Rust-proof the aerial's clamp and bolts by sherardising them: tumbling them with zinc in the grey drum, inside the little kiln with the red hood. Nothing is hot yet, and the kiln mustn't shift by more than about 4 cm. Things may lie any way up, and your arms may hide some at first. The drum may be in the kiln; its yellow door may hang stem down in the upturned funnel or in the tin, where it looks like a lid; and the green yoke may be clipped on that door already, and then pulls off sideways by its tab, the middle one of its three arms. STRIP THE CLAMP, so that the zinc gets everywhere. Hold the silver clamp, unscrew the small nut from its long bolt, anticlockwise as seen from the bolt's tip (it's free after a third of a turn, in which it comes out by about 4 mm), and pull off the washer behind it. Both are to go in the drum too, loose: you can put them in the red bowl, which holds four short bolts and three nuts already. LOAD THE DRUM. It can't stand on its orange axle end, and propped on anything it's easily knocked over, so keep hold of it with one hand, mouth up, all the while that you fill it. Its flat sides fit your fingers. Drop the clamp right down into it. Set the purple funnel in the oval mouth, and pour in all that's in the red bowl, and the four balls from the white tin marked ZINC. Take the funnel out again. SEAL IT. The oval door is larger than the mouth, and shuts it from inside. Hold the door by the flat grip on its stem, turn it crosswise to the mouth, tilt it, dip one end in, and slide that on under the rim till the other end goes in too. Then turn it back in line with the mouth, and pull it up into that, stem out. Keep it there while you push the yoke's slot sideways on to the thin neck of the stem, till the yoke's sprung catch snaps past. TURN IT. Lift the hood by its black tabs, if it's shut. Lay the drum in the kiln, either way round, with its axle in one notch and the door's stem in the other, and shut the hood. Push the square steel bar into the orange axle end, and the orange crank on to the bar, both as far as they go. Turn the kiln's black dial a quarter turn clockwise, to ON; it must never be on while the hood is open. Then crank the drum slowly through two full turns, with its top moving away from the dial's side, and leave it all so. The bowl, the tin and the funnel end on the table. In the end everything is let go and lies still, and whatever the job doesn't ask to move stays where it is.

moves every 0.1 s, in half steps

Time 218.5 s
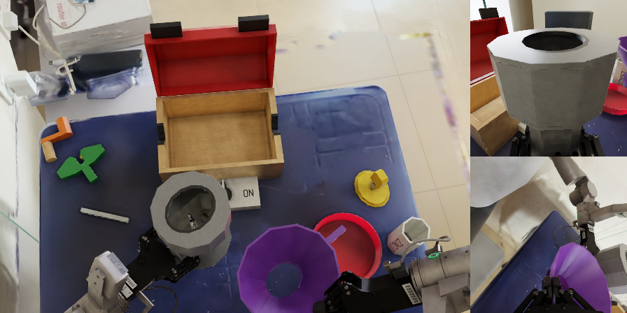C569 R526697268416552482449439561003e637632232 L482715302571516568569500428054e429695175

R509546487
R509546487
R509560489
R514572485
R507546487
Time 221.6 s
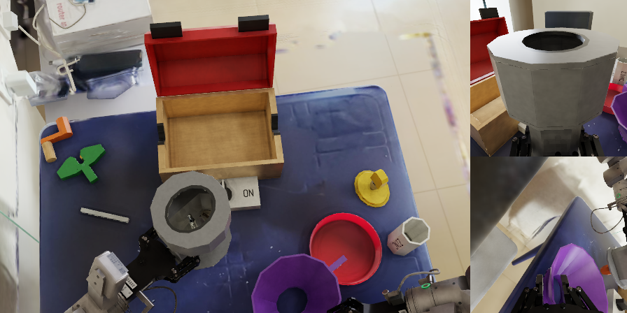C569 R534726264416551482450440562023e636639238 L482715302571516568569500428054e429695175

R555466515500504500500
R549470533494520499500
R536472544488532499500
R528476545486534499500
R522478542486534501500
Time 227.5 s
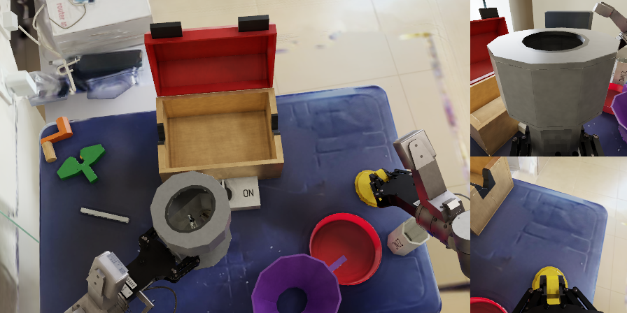C569 R563733334467571563588499547014e634643243 L482715302571516568569500428054e429695175

R500506496498500500487
R501506494498500500487
R501504494
R501504494
R501504494
R501504494
R501504494
R500504496
R500504496
R500504496
R500504496
R500504496
R500504496
R500492498 L508500497500494500490
R500482498 L515500491500488500490
R492454503502498500490 L530498481500482500490
R479428510506496505490 L536500477500474500490
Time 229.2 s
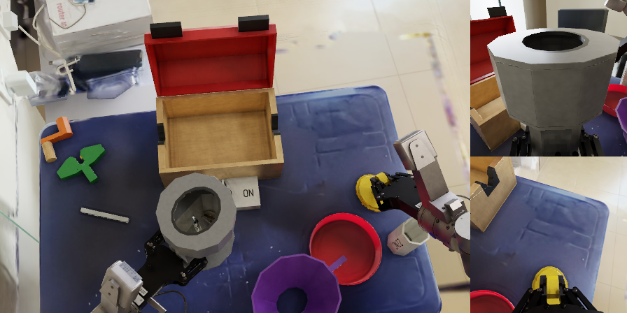C569 R562729331467572561588500548014e634642242 L484715301562517577578502437054e435694170

R479432514508496505490 L534498477500480496490
R475438514508494505490 L531496493500482496490
R467432511507492507490 L525498513500478500490
R460422514509492509490 L531496515500478498490
R461424512509492509490 L528496525500478496490
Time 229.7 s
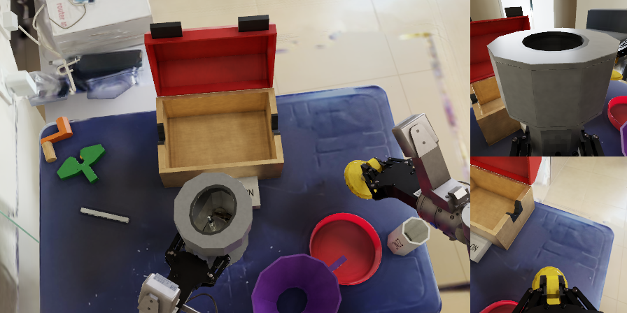C569 R554714332459568561584503554014e635639240 L490715303545516588589501454054e447693164

R459426510511492507490 L527500537498478498490e528516523
R459426510511492507490 L526500543500478498490e517522534
R457428508509490509490 L522494524502490500490
R455426508509490509490 L514496505
R457428506511490509490 L504498500e473504507
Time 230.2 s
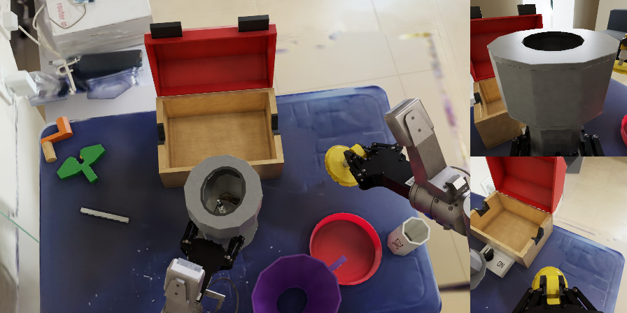C569 R544699332450561561579505561014e635638240 L494716309534517593594500466054e451695169

R453428503511490509490 L502496500e467506511
R452430501511490509490 L504496498
R448428501511488511490 L504496498
R448432497511486511490 L502496500
R448432497511486511490 Le479502508
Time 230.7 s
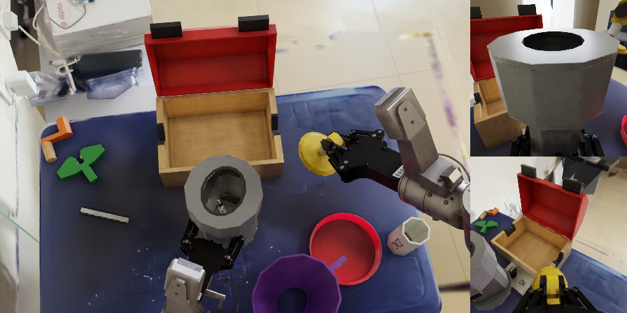C569 R532684331439553559572507569014e635638242 L494716309534517593594500466054e447696170

R448434495511488511490 Le475504508
R445436490513486511490 L504496498
R441438486513484511490 L504496498
R443440484513484511490
R442444480515484514490
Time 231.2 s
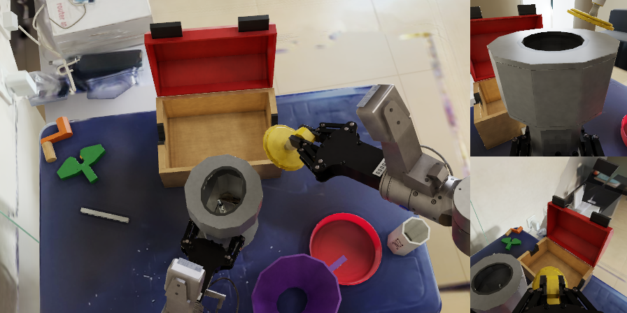C569 R518671327427542554562507578014e633640246 L494716309534517593594500466054e445696171

R440450476515482514490
R442456472513482511490e490524517 Le485502507
R443466468515482514490e490528517 Le485502507
R443478462513480515490
R451488465509482511490
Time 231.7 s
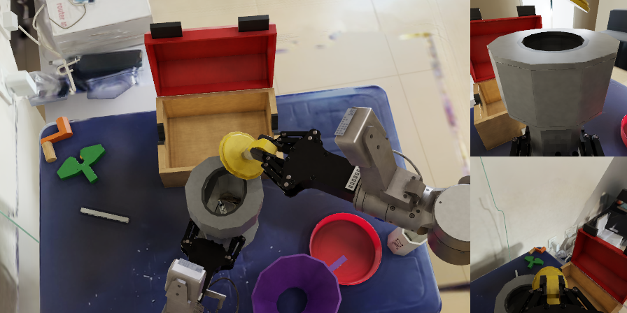C569 R504664319415527545547504588014e631644249 L494715309534517593594501465054e443697171

R474490483505490507490
R479496484506492505490
R479500484508492505490
R480504482507492507490
R483502486505494507490
